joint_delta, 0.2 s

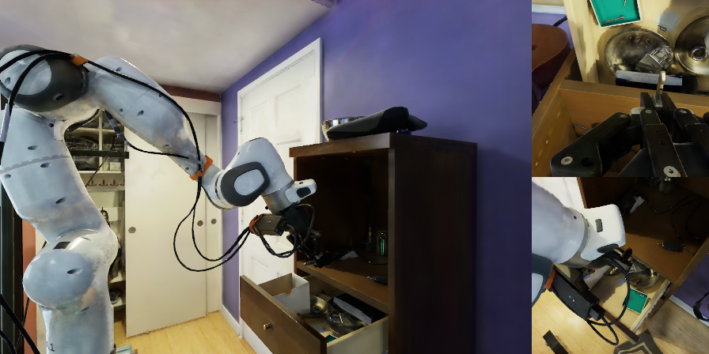R joints -6 -20 -5 -151 -12 160 -5, 511 -94 291, 48 -13 -87, -5 98 -18, 11. Camera 100 -621 511, 45 90 -1, 90 -45 0

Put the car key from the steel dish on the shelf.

R401590624576331540657489
